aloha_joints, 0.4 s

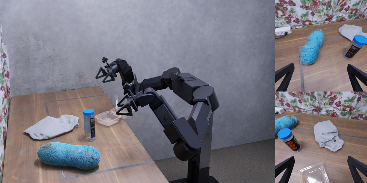R joints -59 46 21 -118 -51 -29 88, 593 -277 296, 85 18 -49, 21 -98 0, 99. L joints 65 -42 -38 120 54 37 -76, 609 192 283, 85 -30 -43, -32 -95 1, 99. Torso joints 100. Base. Camera 992 1547 888, -31 -89 -34, -94 33 0
[1.131, -0.740, -0.665, 2.088, 0.941, 0.648, -1.325, 0.99, -1.025, 0.798, 0.370, -2.058, -0.889, -0.499, 1.536, 0.99, 0.100, 0.000, 0.000, 0.000]

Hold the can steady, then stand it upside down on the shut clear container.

[1.183, -0.694, -0.881, 2.059, 1.080, 0.688, -1.007, 0.99, -1.025, 0.798, 0.370, -2.058, -0.889, -0.499, 1.536, 0.99, 0.100, 0.000, 0.000, 0.000]
